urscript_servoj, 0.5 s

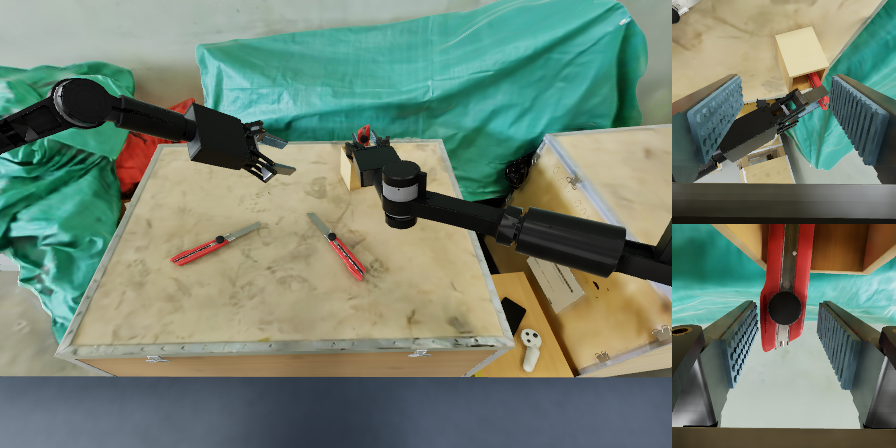R joints -24 85 -60 -13 48 -89, 797 -73 138, 96 12 -26, -15 99 -8, 41. L joints 3 42 -84 67 -42 56, 644 109 203, 42 -65 -64, 91 30 30, 59. Torso joints 162. Base. Head 0 53. Camera 111 1 665, 61 0 -79, 0 -100 0
servoj([-0.4269, 1.4778, -1.0455, -0.2212, 0.8407, -1.5576]) # right
rq_move(130) # right
servoj([0.0611, 0.7247, -1.4619, 1.1621, -0.7253, 0.9856]) # left
rq_move(76) # left
set_torso([0.162])
set_base([0.000, 0.000, 0.0000])
set_head([-0.0002, 0.9199])

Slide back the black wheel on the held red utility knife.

servoj([-0.4240, 1.4308, -1.1564, -0.1817, 0.9117, -1.5631]) # right
rq_move(122) # right
servoj([0.0640, 0.6313, -1.5391, 1.1946, -0.7576, 0.9296]) # left
rq_move(71) # left
set_base([0.000, 0.000, -0.0022])
